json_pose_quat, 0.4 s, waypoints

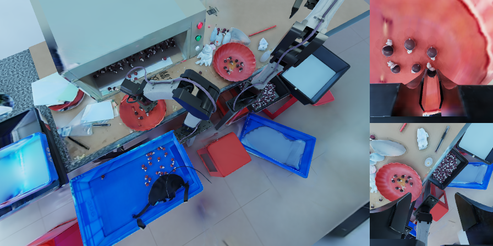R 127 -416 316, 28 -38 -88, -80 -60 0, 87. L 212 316 35, 32 9 -94, 24 -97 -1, 17. Camera -130 302 798, 22 -13 -97, -50 -86 0
{"right": {"position": [0.127, -0.416, 0.316], "rotation": [0.109, 0.868, -0.435, 0.216], "gripper": 0.087}, "left": {"position": [0.212, 0.316, 0.035], "rotation": [0.025, -0.979, -0.121, -0.164], "gripper": 0.017}}

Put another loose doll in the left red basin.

{"right": {"rotation": [0.109, 0.868, -0.434, 0.216]}, "left": {"position": [0.213, 0.314, 0.034], "rotation": [0.019, -0.978, -0.119, -0.168], "gripper": 0.002}}
